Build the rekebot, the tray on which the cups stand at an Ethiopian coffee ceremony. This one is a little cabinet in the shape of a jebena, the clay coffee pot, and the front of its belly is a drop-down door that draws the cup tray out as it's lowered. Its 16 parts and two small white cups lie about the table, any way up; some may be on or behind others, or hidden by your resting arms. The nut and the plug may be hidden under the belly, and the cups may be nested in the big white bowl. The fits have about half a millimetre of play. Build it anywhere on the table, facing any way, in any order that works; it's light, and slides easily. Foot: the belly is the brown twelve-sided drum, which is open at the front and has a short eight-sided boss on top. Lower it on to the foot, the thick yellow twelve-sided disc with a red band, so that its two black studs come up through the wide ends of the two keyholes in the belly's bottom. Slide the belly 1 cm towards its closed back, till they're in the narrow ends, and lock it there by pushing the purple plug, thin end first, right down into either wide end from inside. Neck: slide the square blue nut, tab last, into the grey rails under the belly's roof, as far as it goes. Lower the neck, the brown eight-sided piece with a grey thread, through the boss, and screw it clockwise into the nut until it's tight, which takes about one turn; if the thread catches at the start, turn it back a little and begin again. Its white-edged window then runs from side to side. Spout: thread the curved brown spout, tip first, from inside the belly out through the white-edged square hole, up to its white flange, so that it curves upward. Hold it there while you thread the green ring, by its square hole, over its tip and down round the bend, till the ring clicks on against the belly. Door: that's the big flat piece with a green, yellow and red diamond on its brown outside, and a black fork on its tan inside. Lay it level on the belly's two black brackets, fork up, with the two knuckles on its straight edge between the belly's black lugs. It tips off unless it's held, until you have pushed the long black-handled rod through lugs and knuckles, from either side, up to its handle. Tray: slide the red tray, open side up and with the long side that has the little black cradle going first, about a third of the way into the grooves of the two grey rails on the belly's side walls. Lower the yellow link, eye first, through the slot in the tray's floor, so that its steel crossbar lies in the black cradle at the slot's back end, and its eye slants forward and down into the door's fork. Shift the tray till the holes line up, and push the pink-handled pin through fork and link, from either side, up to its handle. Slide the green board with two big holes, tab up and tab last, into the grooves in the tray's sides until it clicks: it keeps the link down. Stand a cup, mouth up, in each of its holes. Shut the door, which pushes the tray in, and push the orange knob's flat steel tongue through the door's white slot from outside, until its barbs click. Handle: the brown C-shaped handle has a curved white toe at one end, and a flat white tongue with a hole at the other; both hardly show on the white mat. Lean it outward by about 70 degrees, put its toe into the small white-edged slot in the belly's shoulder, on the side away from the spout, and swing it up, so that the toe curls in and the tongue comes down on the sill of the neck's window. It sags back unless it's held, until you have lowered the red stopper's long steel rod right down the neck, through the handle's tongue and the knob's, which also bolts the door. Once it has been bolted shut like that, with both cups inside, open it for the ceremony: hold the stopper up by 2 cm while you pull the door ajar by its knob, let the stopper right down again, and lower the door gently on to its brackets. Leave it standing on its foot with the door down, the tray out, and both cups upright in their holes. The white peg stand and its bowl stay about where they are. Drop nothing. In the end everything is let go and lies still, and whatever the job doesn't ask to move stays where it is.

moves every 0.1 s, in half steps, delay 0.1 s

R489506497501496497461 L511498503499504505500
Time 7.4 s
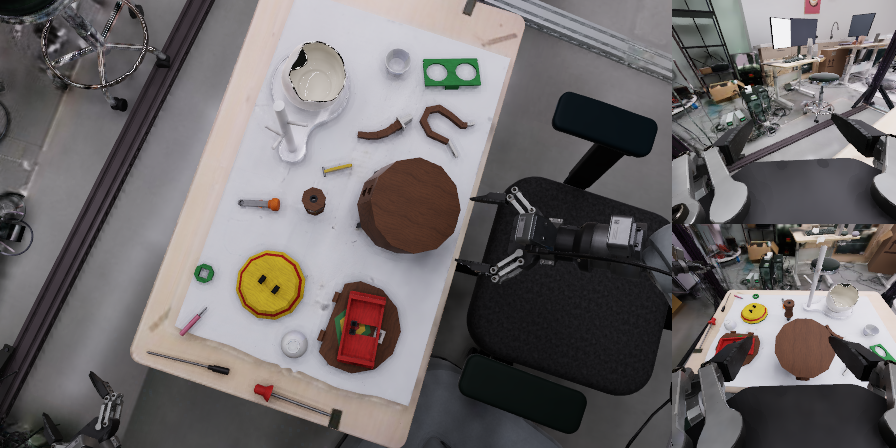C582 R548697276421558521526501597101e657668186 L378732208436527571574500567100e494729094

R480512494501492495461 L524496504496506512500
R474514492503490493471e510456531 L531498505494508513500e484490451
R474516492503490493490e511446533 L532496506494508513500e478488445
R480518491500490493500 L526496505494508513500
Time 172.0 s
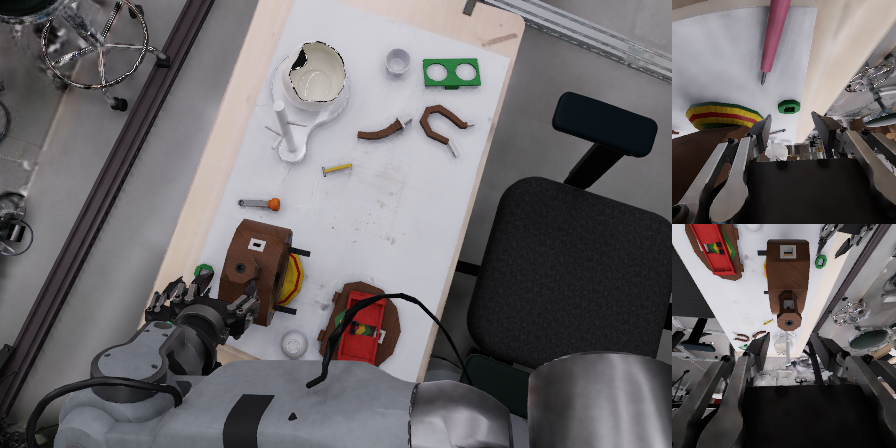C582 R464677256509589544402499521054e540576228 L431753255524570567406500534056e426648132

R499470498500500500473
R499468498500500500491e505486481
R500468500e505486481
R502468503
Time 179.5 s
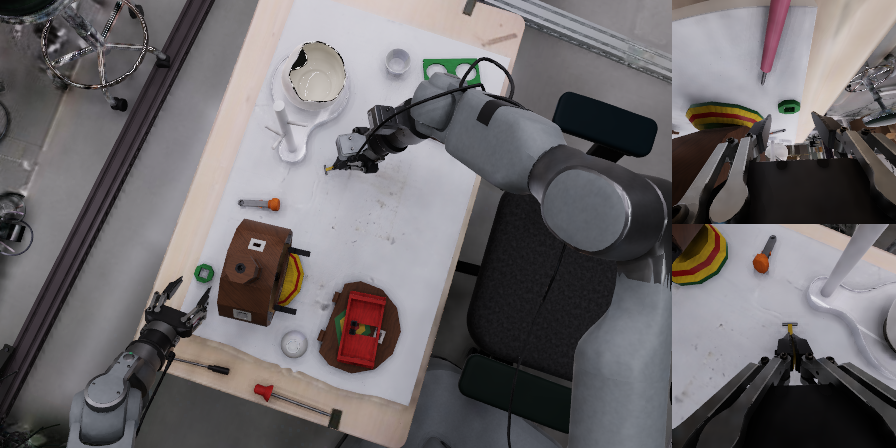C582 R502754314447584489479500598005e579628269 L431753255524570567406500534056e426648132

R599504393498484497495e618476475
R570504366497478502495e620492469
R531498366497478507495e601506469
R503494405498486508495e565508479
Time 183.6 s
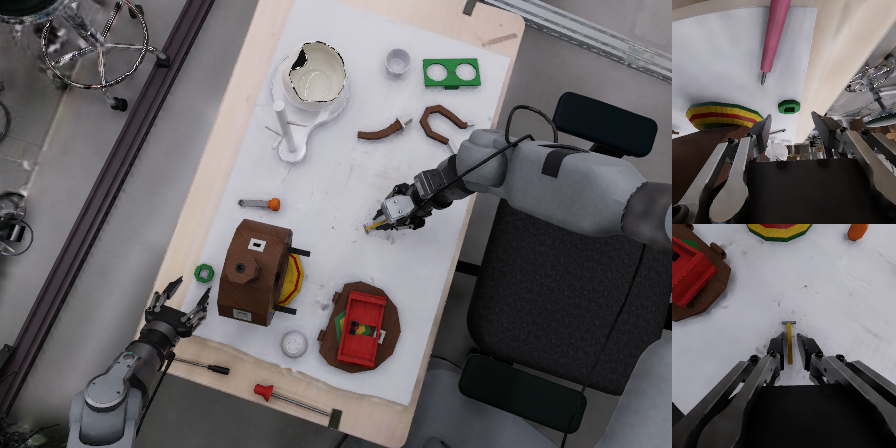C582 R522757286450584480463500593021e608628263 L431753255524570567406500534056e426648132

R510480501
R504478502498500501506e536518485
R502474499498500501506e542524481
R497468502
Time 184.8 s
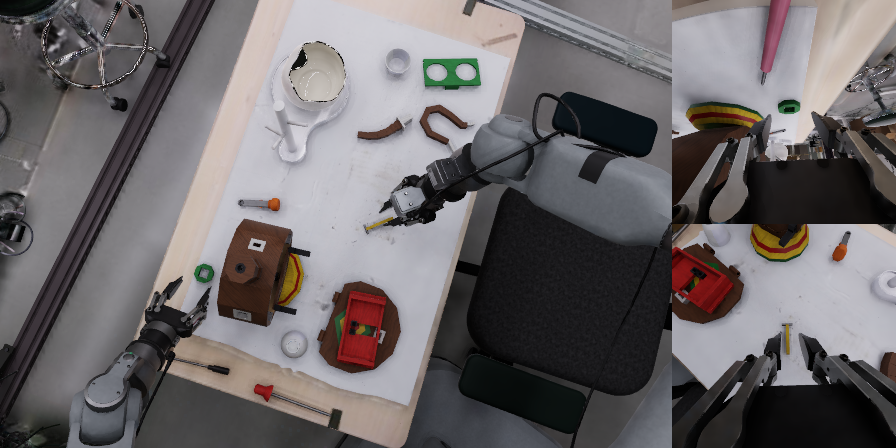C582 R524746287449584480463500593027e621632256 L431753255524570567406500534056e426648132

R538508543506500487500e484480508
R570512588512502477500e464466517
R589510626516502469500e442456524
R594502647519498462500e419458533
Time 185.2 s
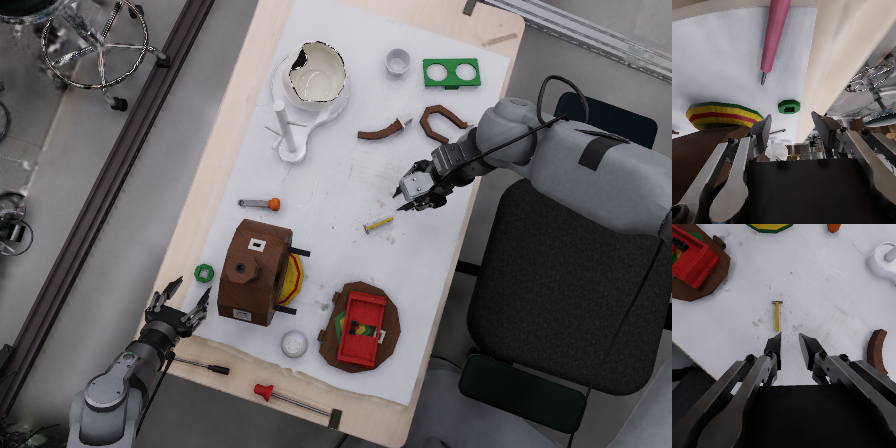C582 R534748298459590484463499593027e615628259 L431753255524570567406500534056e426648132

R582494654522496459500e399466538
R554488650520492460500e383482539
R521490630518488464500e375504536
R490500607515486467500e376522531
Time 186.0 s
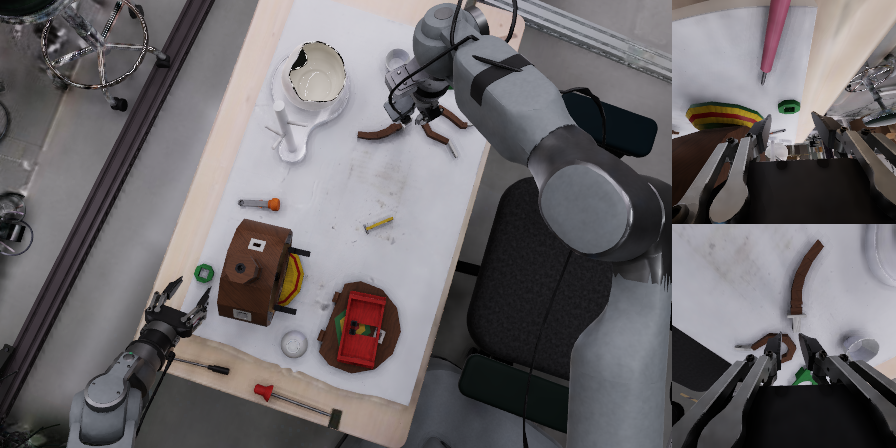C582 R541748341504600502449500586027e574628270 L431753255524570567406500534056e426648132

R492508507e485512502
hold
hold
hold
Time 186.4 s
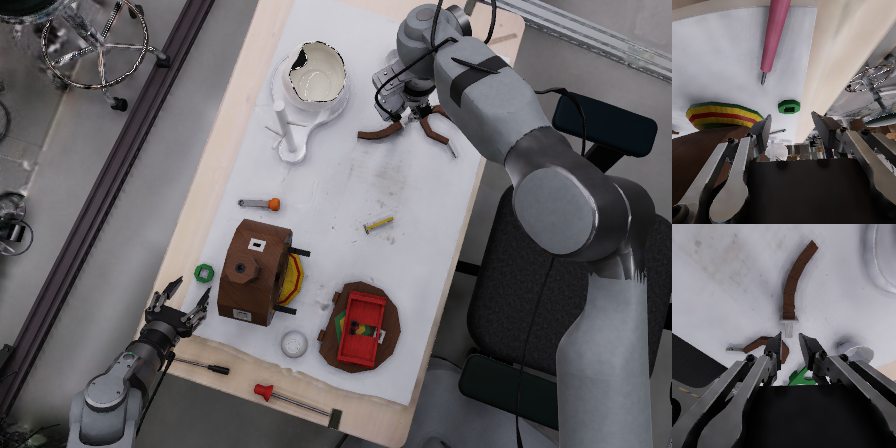C582 R539750342507600503447501585027e569631270 L431753255524570567406500534056e426648132

hold
L504506507
L506512513
L508516514
L505510509
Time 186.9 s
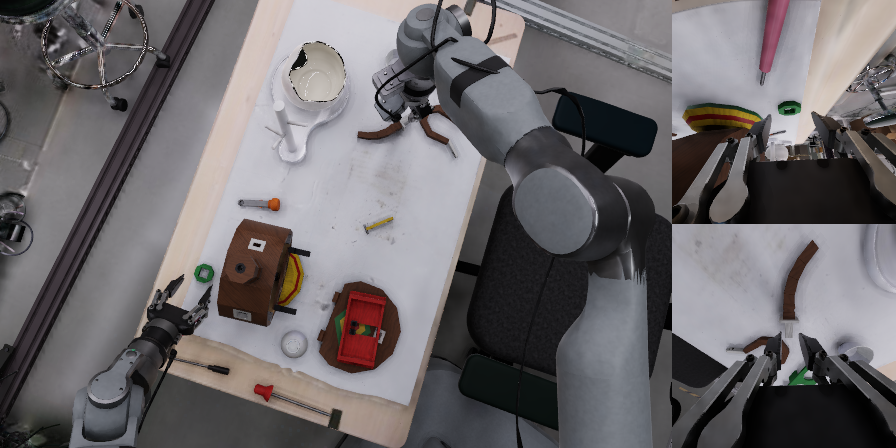C582 R539750342507600503447501585027e569631270 L431755256524570567406500534056e427649133

R502506499 L502506508
R502512499 L502504511
R502516499 L503506510
R500514500 L505504509e502518499
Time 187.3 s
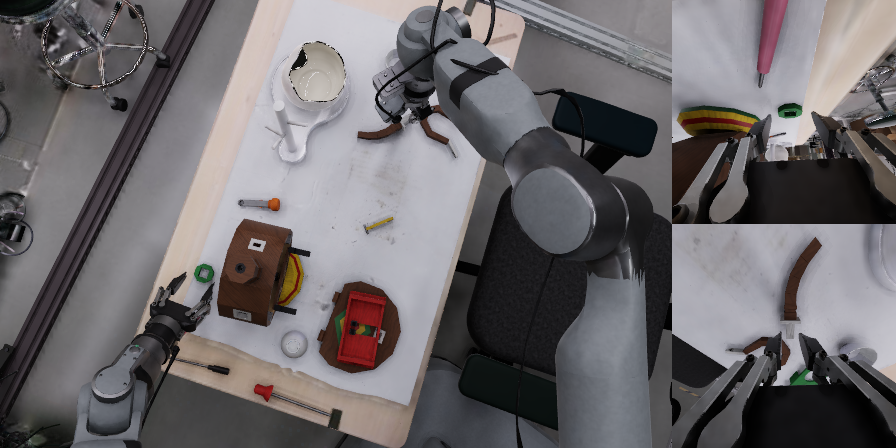C582 R540751342507600503447501585027e569632271 L432757257524571567406500534056e428651135

R498512501 L504504507e501520497
R498510501500502500500 L504504507
R498510501 L500506504
R501506502 L502504503
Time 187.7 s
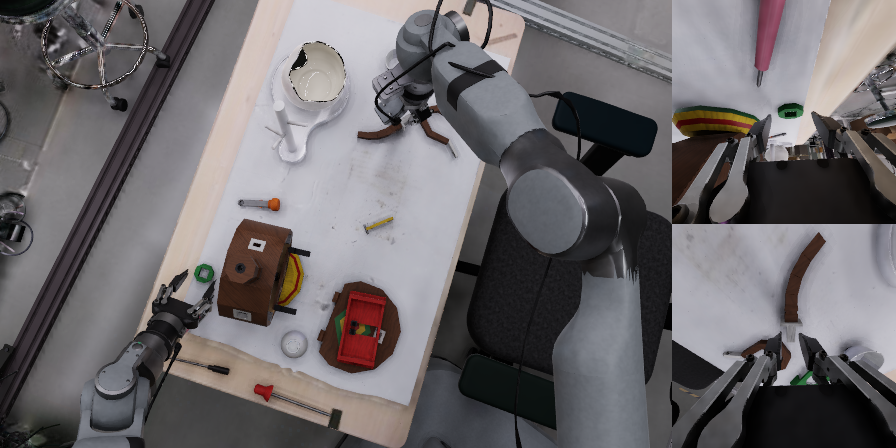C582 R540754342507600503448501585027e568634271 L432757259524570567406500534056e428653135

R501506502 L503504505
R501508502 L504504507
R500510500 L504504507
R498510501 L504504507
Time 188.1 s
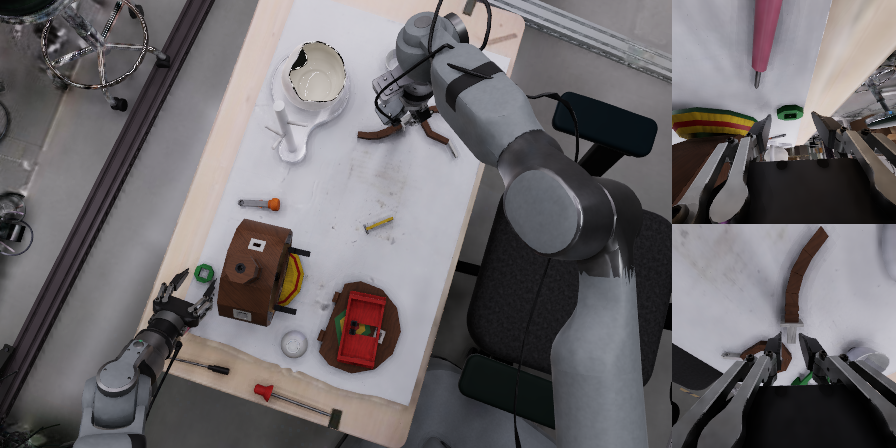C582 R540755342507600503448502585027e568635271 L432758259524570567406500534056e428654136

R498510501 L503504505e501516497
R499510503 L505504504e502518496
R499510503 L503504505
R498508501 L501504506
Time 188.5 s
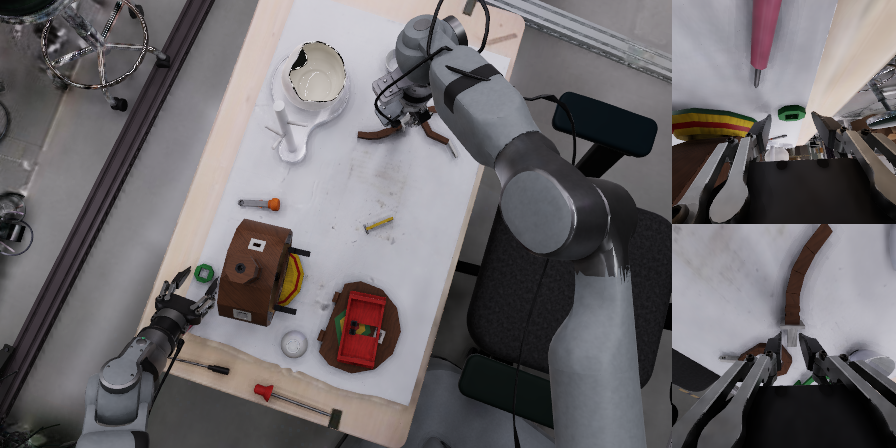C582 R540757342507600502448502585027e567636271 L433759260524570567406500534056e429656136

R498506501 L502504503
R498502501500500500473 L504502502502502499460
R498500501500500500473 L503500501500502500460
R498500501501500502483 L501500502500500500460
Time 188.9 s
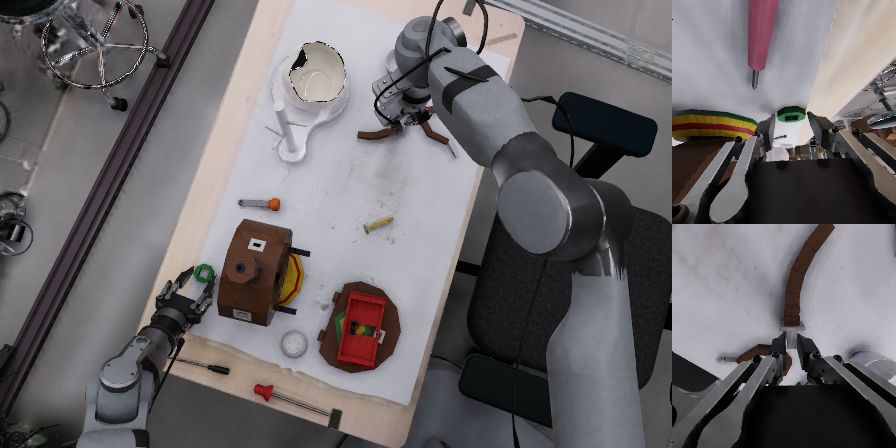C582 R540758342507600503448502585014e566637271 L433760261524570567406500534041e429657136

R499502498500500500489 L501500502500500500464
R501500497500502500489 L501500502500500500464
R502500499500502500489 L501500502500500500464
hold
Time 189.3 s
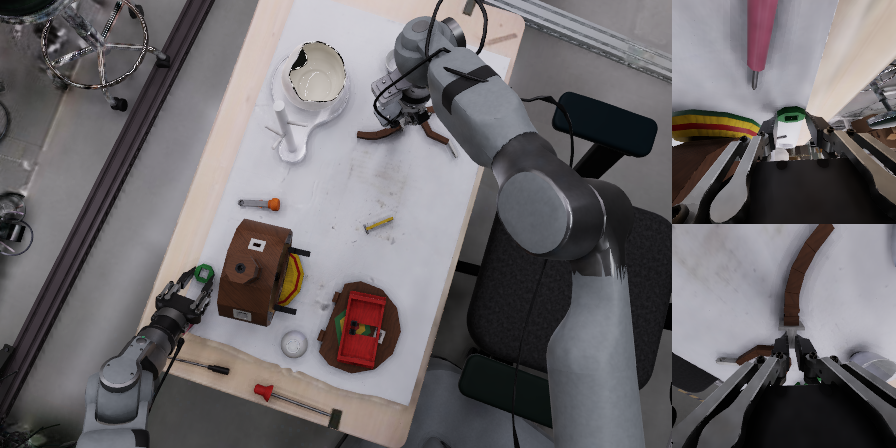C582 R540758342507600503448501585012e567637271 L433760261524570567406500534037e429657136

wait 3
R501490502 L502488499
R499480503501500502490 L501476497
R498474501 L499466498
R498474501501498502490 L496464498
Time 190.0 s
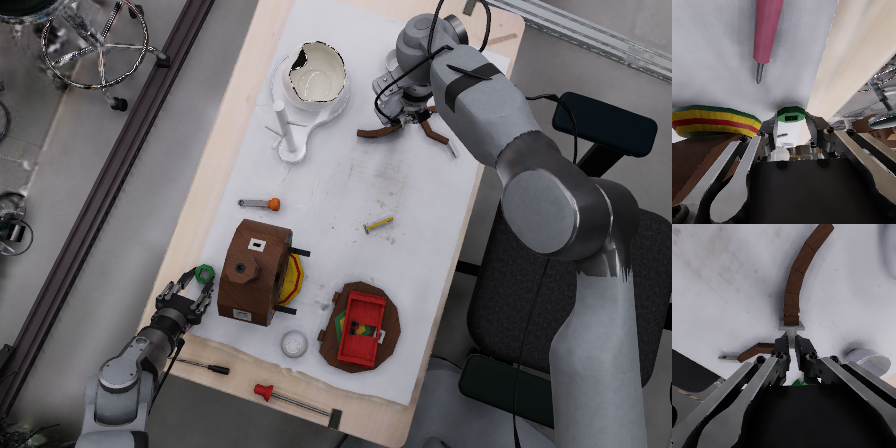C582 R540756343506600503448501586012e568635271 L433757260525570567406500534037e428655135

R497474499 L498466497
R499484498 L499478498
R499490505504500502490 L495478503504498500490e493500485
R502492511507500503490 L491474505e494502483
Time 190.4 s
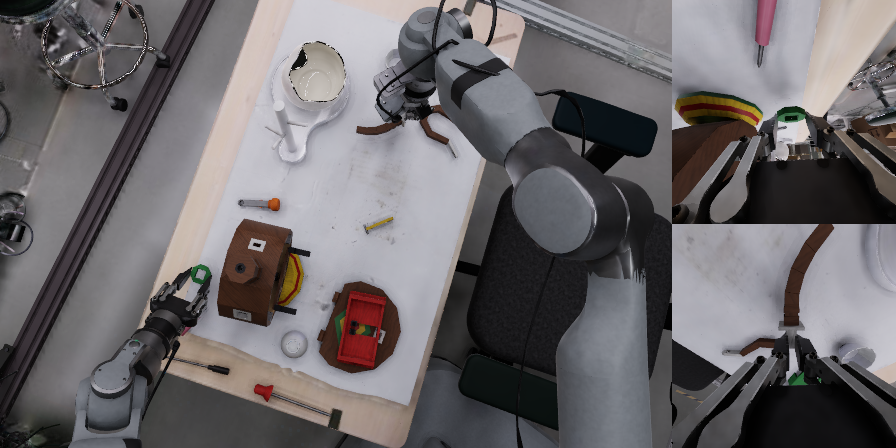C582 R539752343505600504448499585012e569632271 L433752260524570567406500534037e427652133

R501490513507498503490 L489472505503498498490
R500490512505498501490 L492470507505498497490
R500488512505500501490 L491470505505498497490
R498490513507500503490 L490466506505498497490
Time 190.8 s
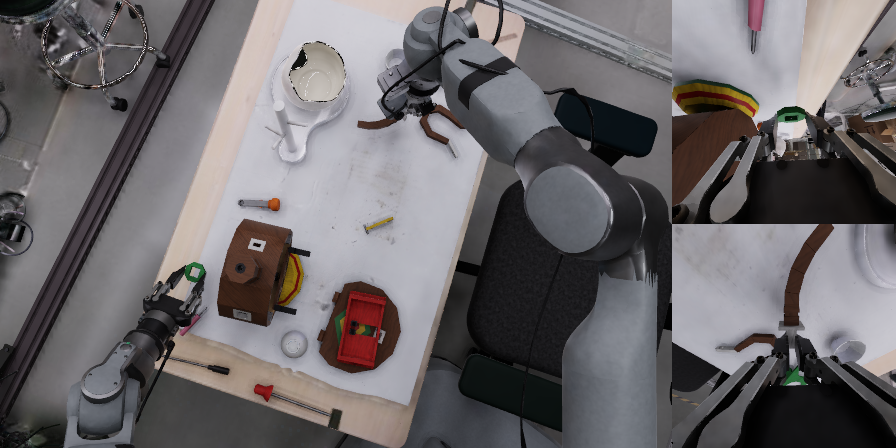C582 R539750346504600509447494585012e572630270 L431747261524568569405500532037e426652131

R499490514507498503490 L490466506504498500490
R500490512505498504490 L490466506504498500490
R500492507 L494478506
R500494507504500502490 L493478504503498498490
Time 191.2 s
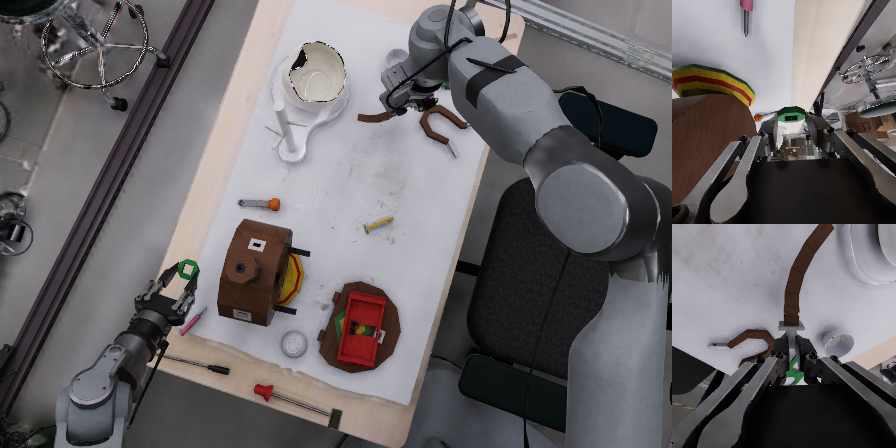C582 R539748349501599513447490584012e574628270 L429742262524566572405500531037e426650129

R499492510505498501490 L492474502
R500490512505498501490 L489468505504498500490
R499488514507500503490 L490466506506498499490
R499488514507500503490 L490468503505498497490
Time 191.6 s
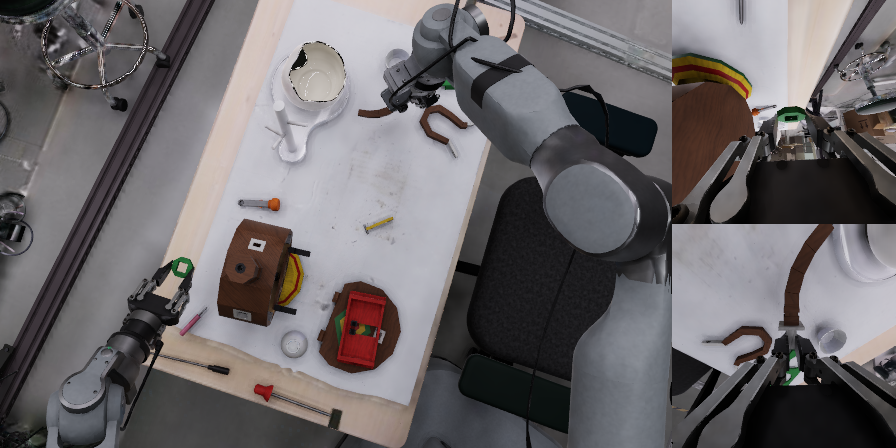C582 R539746351500599517446486583012e576627270 L428737263523564573405501530037e425649128

R500490512507498503490 L490466503505498497490
R500490512507498503490 L491466505
R500490512507500503490 L491466505504498500490
R500492507 L493476504
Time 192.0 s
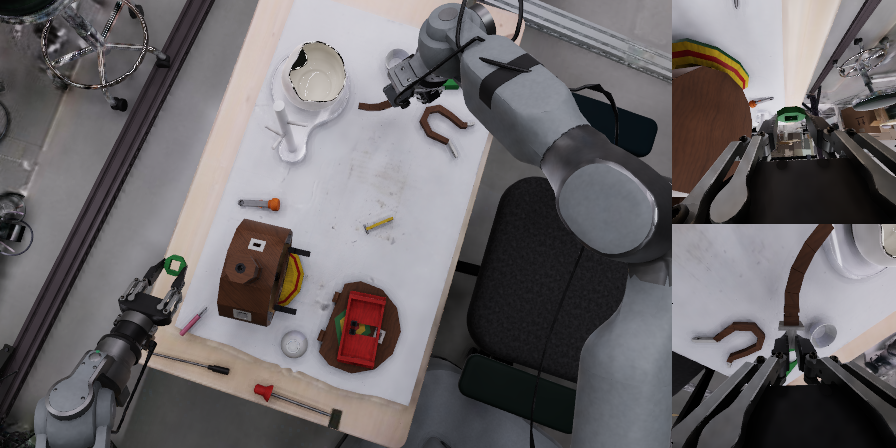C582 R539744354497598522446480582012e578626269 L426731264523561575404502529037e424647126

R499492505504498502490 L494478501504498500490
R500492512507498503490 L495474503
R500490512507498503490 L491466505503498498490
R500490512507498503490 L491464505505498497490
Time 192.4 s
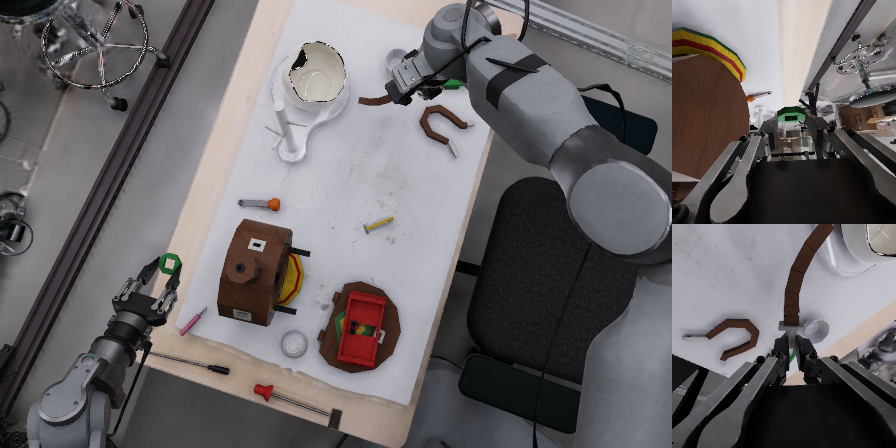C582 R539742356495597525446476581012e580624269 L425727264523560577404501527037e424646125

R498488513507498503490 L489466502
R500488512507498503490 L492468502506500499490
R498488513507498503490 L493464504506498499490
R500490512505500504490 L494468501
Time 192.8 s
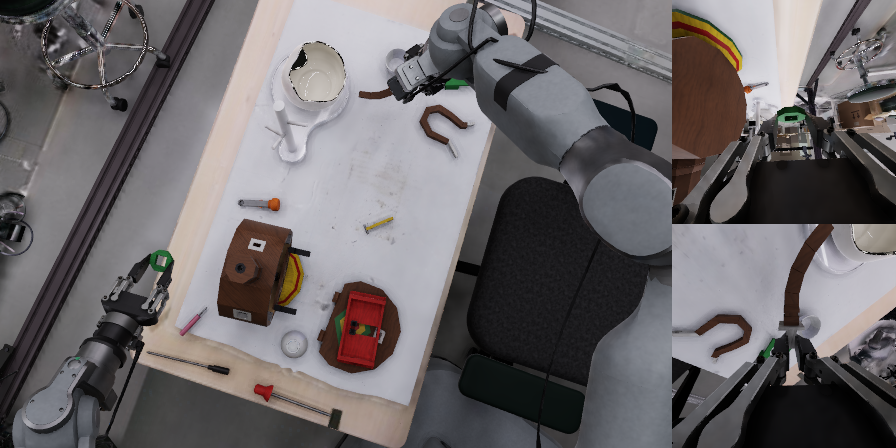C582 R539740359493595530445471579012e583623268 L423721265523557579404502526037e424645123

R500494507 L495476503
R501492509505498501490 L494476501504500500490
R498490513508496502490 L493472500505498497490e496502486
R499490510508498505490 L493466500505498497490
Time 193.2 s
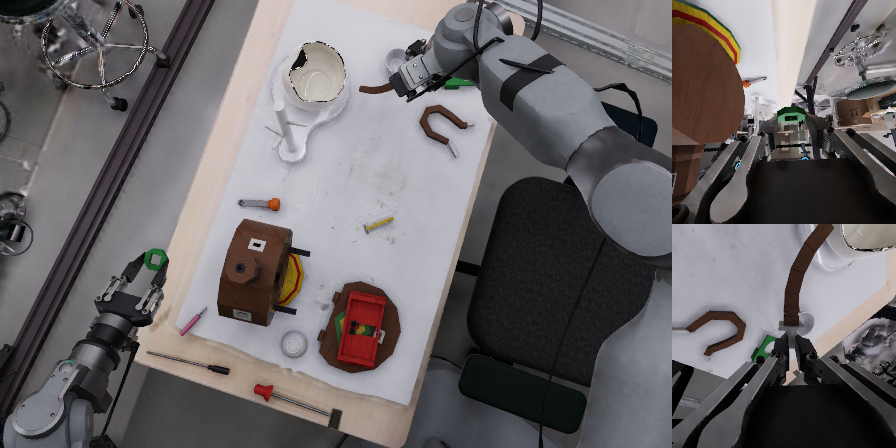C582 R539738362491594534445467577012e585623268 L422716265522555580403502525037e423643122

R499490510508498505490 L497468502505500497490
R500488512507498503490 L496470500503500498490
R500488512507496503490 L491466501504498500490
R498488513508496505490 L491464501504498500490
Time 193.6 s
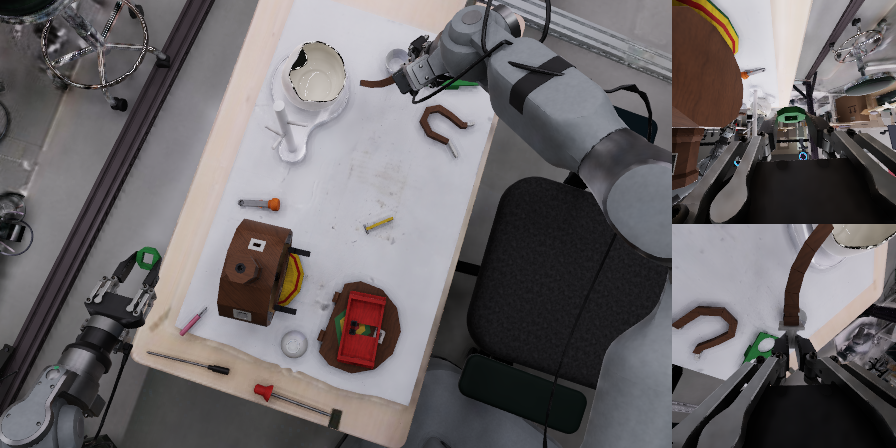C582 R539736364488591538445461574012e588622267 L421711265523552582403503525037e423643120

R499490510508498505490 L494466501504498500490
R499494505 L497476502
R498494504505498501490 L496478500503500498490
R498492508507496503490 L495474499503498498490
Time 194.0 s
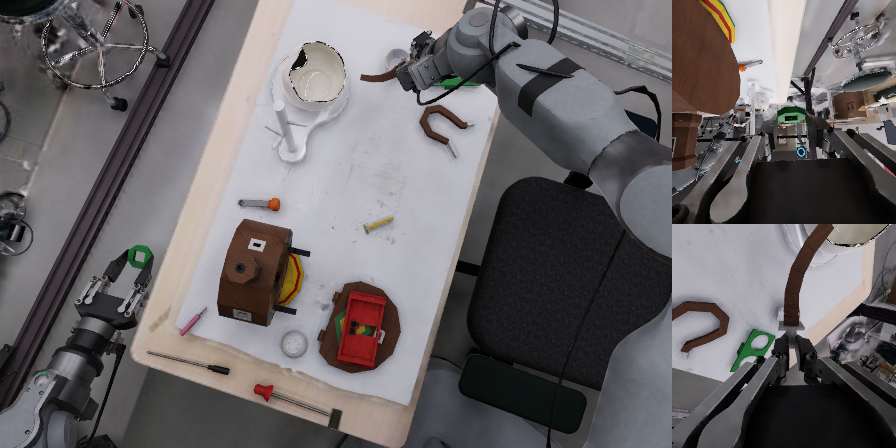C582 R539734366485589543445457571012e591622267 L420706266522550584403503524037e422641118

R497492507508496505490 L490466499505498497490
R498492508508496505490 L495464499
R497494507507496503490 L495466499504498500490
R498492508508496505490 L492464498506498499490
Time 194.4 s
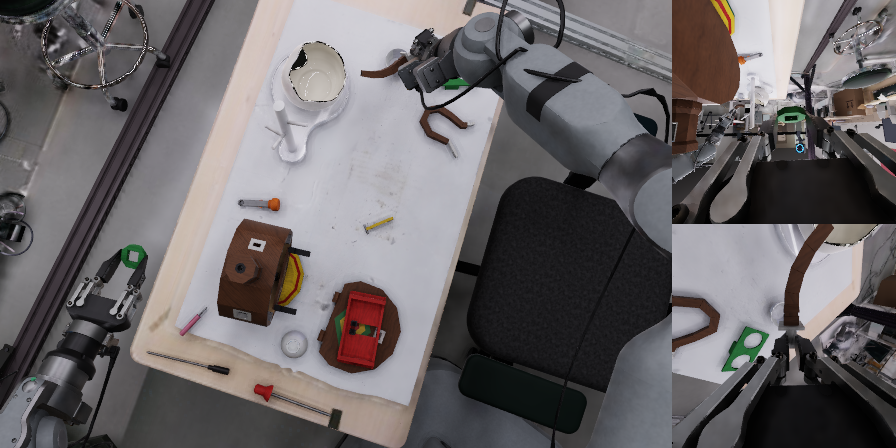C582 R539732368481586547444451567012e594622266 L419700266522548585403504523037e422640117

R497492507508496505490 L496466498
R499494505507496503490 L495466499504498500490
R495496503505496501490 L497474499
R496498500504496502490 L497478499503500498490
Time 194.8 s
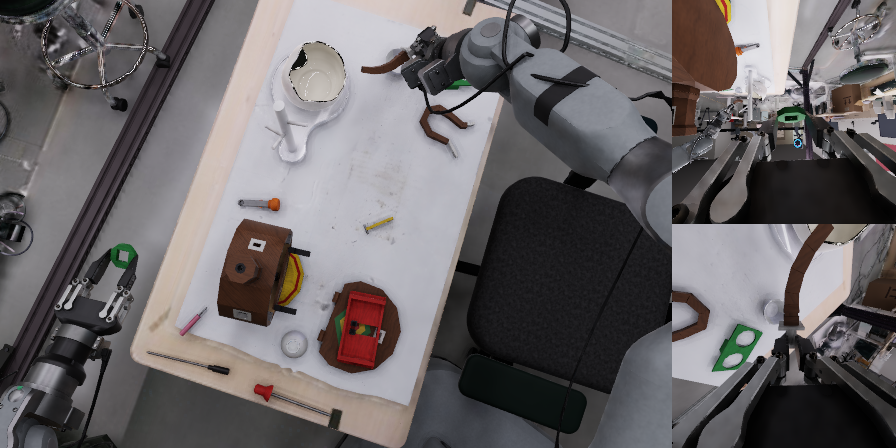C582 R539731370478583551444446563012e596622265 L418694265521545587402504522037e422639115

R495498499505494504490 L496472498
R495498499508494505490 L492466495503498498490
R492498498508494505490 L492462495505498497490
R492498498507494503490 L497468495
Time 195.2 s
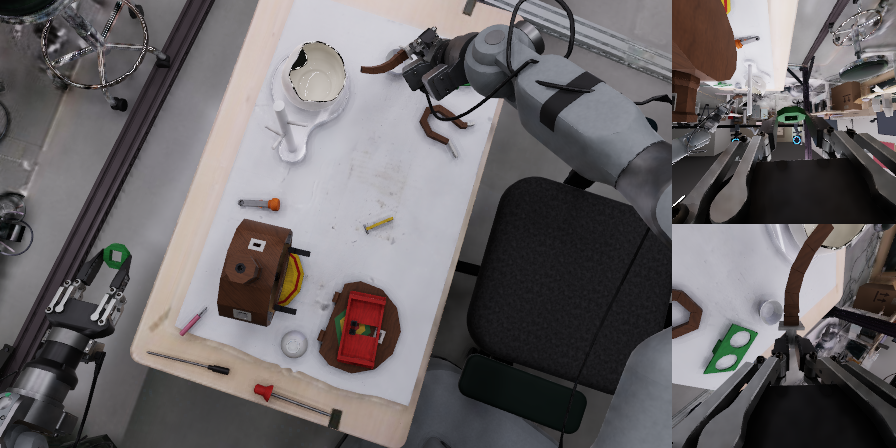C582 R538730371474580554443442558012e599622265 L417689265522543588402506521037e422638113

R493498500507494503490 L497468495504500500490
R493498500505494504490 L498464497506498499490
R495500499505494504490 L495466496505498497490
R496498500504496502490 L498476497
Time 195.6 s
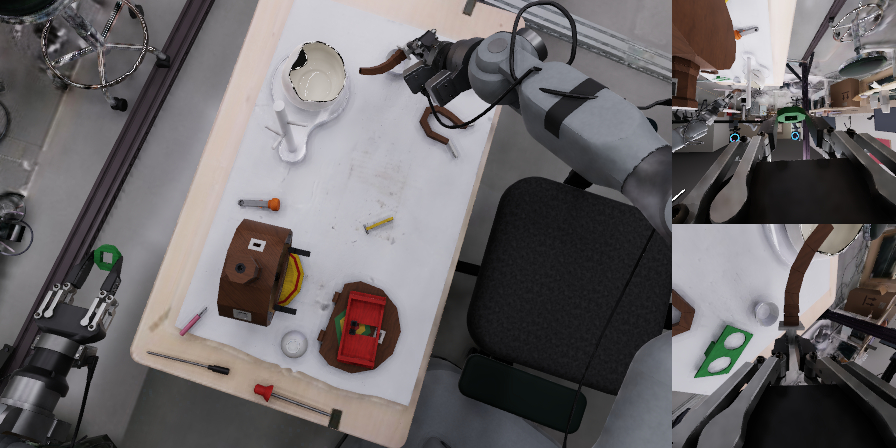C582 R537730371470577557442438553012e601623264 L416684264521540589402507520037e422637111

R493502492502496503490 L497476495
R488502491505494504490 L499472491503500498490
R488506488505494504490 L499466491
R488506488505494504490 L499468491503500498490
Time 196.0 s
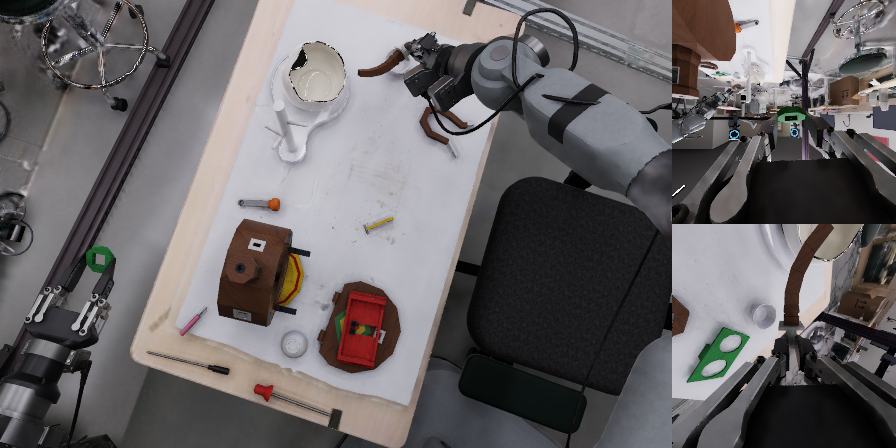C582 R536730370466574558442435549012e604624264 L416679263521539590402508520037e422636109

R488504488505492504490 L499466491504498495490
R490506487505492504490 L497466490
R488504488503494505490 L497468490503500498490
R488506488503494505490 L499464491503500498490
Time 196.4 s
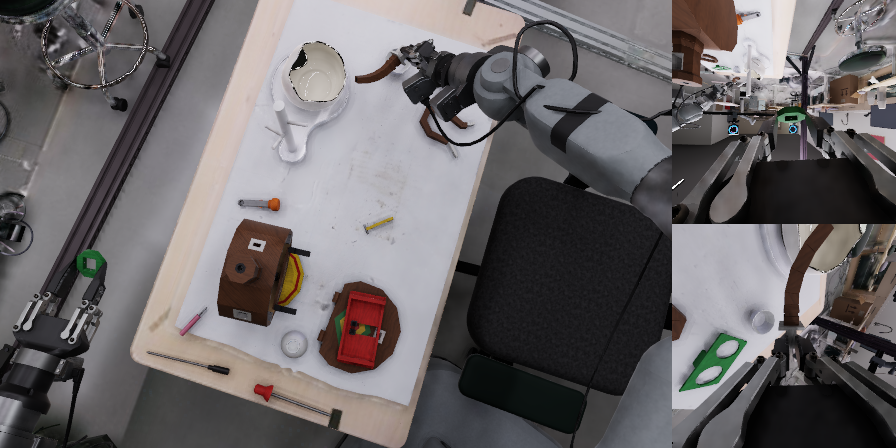C582 R533731368461571559442431544012e606626263 L415673261522536591402510519037e421634106

R490502492504494502490 L499478494
R493506488501494502490 L502482487501500497490e500504484
R487504487502494503490 L504484479500498496490e500504477
R488506484503494505490 L503480475500498493490
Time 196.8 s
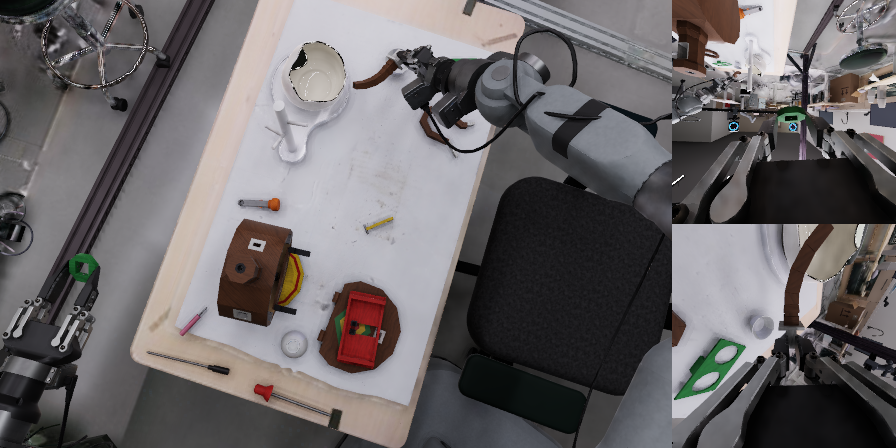C582 R532731367457569559441429540012e607626263 L415669259522535591402512519037e421634104

R489508481502494503490 L506482475499500494490
R490510483502494503490 L504478476500500496490
R486506485502494503490 L506476475500500496490
R489510481500494504490 L506478475499500494490
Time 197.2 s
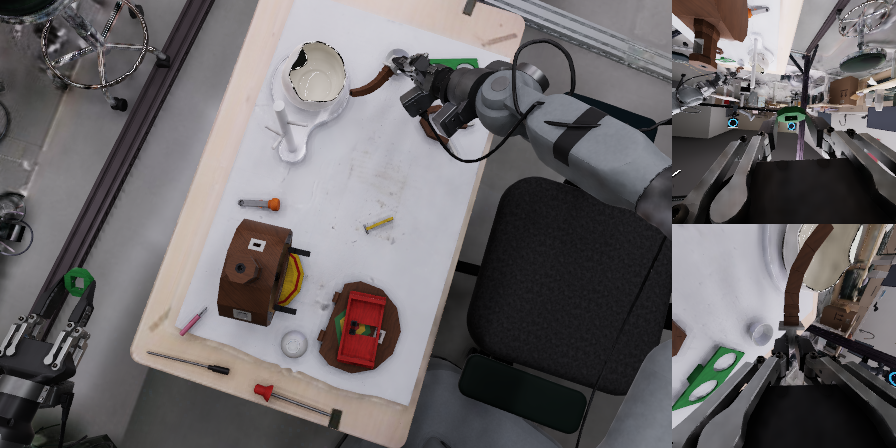C582 R530733364453566558442427536012e609628262 L416666254522535591403516518037e422634099

R491506485500494504490 L504482484
R493508485 L506498482498500497490
R492506486501496502490 L511512479495500496490
R490506483502494503490 L510516478492500495490
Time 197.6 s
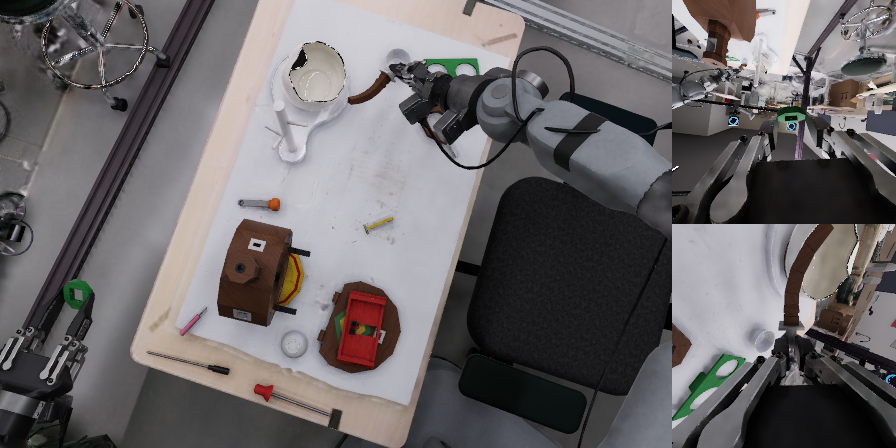C582 R528734361450565557442426534012e610629262 L417665250523536590403520517037e422633095

R492508484500494504490 L512518477492500495490
R490508483 L509518476493500497490
R491508485501496502490 L509520476492500495490
R490508483502494503490 L510518478492500495490
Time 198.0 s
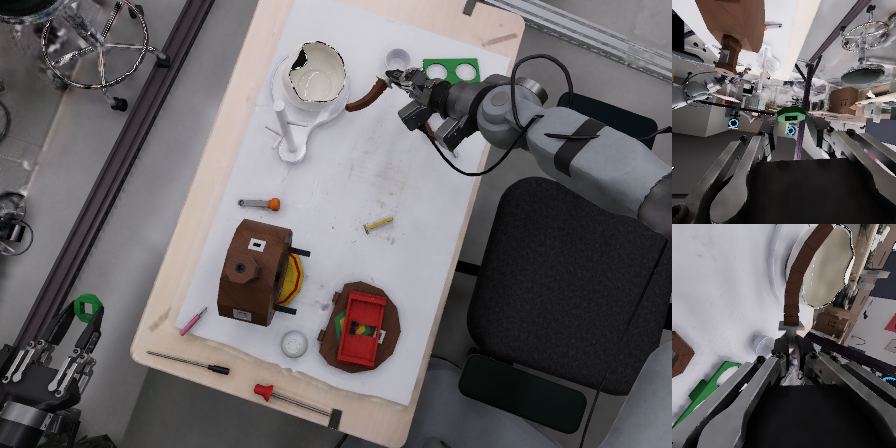C582 R526735359446563556443424531012e611630261 L419668246525540588404524516037e422633092

R491508482 L508518479493500497490
R493508481499496503490 L509522480493500497490
R491506482499494503490 L509524480493500497490e504484491
R492506484 L510524482493502497490e503482493
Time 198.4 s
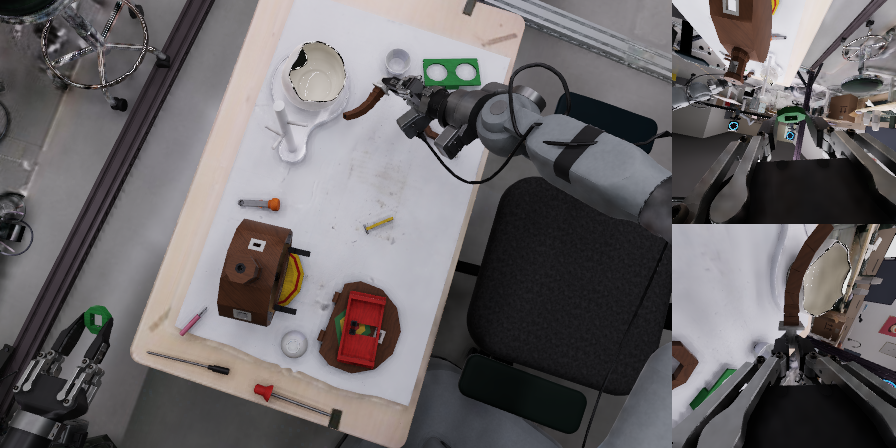C582 R525737355443562555444423529012e612631261 L421672242526543586405527515037e422633090

R491506485500496504490 L507524481492502498490
R490506483500496504490 L507524481492500498490
R494510483499496503490 L510524482493500497490
R491506482501496502490 L510524482493500497490
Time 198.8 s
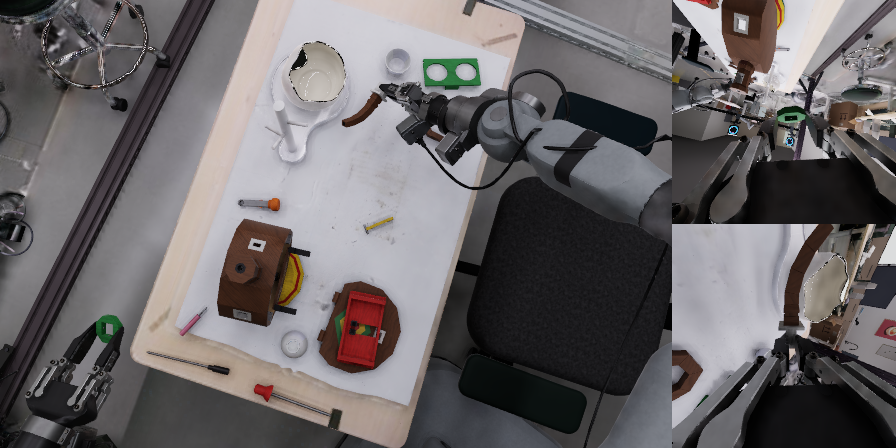C582 R523738353441560553445421527012e613632261 L422677238527547584406530514037e423631089

R493508481501496502490 L509526480493500497490e503484493
R494504487 L506518487e503480498
R495504489499496503490 L506516487496500500490
R493506485 L508520486495502499490
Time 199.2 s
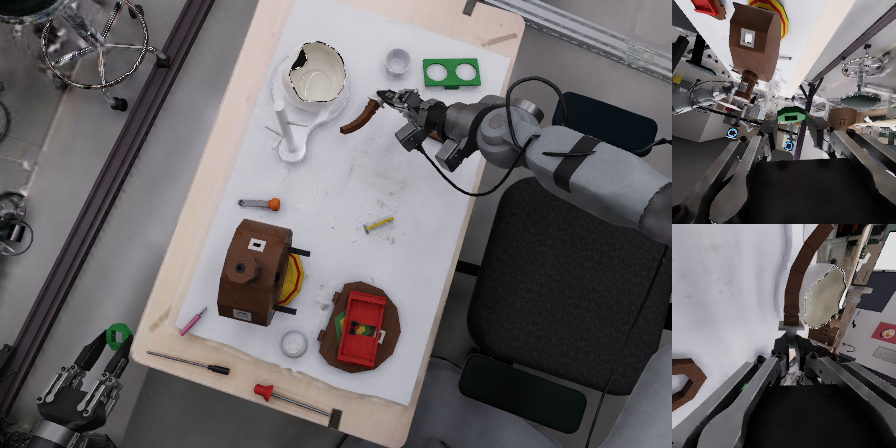C582 R522739350438559552445420526012e614632260 L424681235528550582406532513037e423629087

R495508484499496503490 L510526482492502498490
R491506482 L508526483492500498490
R494506483499496503490 L510526482493500497490
R491504482 L510524482493500497490e503482498
